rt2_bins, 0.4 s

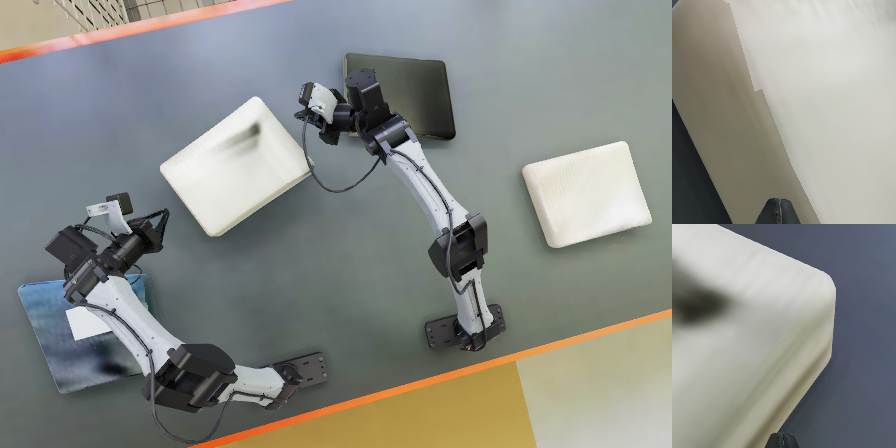R 575 53 131, 34 78 -53, 89 -46 -9, 0. L 436 386 135, 52 -57 -63, -9 -78 62, 0. Camera 338 123 1106, -1 -9 -100, -24 -97 9

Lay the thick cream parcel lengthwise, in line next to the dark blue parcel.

0 128 129 115 128 128 128 255 129 127 115 128 128 128 255
